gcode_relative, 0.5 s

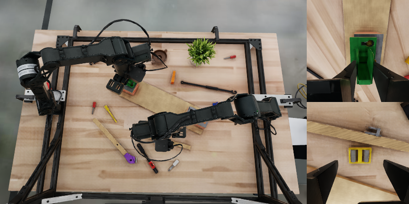R -94 -19 50, 0 0 -100, 3 100 0, 71. L 122 132 113, 0 0 -100, -90 43 0, 23. Camera -170 12 913, 23 1 -97, 2 -100 0

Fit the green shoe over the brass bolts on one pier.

T1 G91 G1 X0.0 Y0.0 Z0.0 A0.0 B0.0 C0.0 S69.8
T2 G91 G1 X0.3 Y-0.1 Z-7.5 A-0.2 B-0.1 C0.2 S0.0
